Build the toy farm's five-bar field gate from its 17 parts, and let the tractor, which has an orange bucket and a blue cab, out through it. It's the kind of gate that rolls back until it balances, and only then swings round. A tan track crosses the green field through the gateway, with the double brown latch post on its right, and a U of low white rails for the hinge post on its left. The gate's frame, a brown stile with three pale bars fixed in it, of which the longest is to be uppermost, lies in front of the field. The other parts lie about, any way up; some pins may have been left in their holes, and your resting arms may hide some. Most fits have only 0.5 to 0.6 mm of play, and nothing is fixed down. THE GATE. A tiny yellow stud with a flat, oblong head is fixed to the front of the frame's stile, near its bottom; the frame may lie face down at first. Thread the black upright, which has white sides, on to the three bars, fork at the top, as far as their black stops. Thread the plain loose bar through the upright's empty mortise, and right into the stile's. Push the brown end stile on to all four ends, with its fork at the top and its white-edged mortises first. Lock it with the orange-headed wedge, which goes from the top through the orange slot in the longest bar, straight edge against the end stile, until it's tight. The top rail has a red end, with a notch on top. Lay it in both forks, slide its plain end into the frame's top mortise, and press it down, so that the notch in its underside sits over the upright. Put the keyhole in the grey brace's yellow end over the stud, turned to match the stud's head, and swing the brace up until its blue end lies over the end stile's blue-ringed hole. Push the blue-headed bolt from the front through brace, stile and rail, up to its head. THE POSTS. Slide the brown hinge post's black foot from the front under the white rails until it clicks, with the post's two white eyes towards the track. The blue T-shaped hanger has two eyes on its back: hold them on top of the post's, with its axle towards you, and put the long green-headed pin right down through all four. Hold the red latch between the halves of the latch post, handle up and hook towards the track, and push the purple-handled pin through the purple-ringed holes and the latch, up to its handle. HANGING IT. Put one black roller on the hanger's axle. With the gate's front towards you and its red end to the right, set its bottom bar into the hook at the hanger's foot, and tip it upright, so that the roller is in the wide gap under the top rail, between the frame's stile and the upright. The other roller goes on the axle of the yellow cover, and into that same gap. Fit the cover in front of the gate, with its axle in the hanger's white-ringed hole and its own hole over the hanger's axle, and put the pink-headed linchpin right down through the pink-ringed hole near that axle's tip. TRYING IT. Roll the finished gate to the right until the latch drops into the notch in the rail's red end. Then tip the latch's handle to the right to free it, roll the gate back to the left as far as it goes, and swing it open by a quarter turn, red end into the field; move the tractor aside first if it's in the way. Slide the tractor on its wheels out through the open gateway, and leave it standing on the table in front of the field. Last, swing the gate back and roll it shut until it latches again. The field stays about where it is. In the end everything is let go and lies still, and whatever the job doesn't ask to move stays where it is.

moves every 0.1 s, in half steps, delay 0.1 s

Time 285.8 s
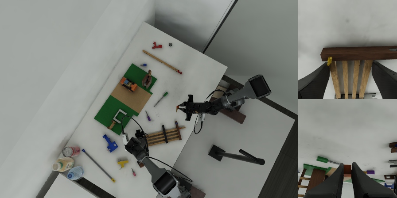C581 R542849290441581509491504400011 L493862242524597507476499597065

R513516420488468500491
R514524429491472493491
R515530435493476488491
R513526451494482490491
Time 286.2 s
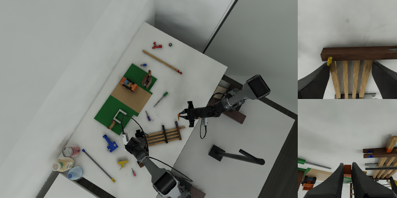C581 R544851279441581497507501400011 L493862242524597507476499597065

R506522466496490489491
R498520478496496486491
R497516479496496486491
R496512477496496489491
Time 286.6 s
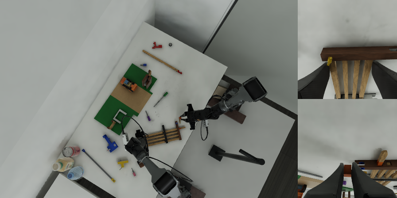C581 R546856276448585495513502401011 L493862242524597507476499597065

R493510476492498495491
R491510477490498499491
R490506478489500502491
R490504478489498502491
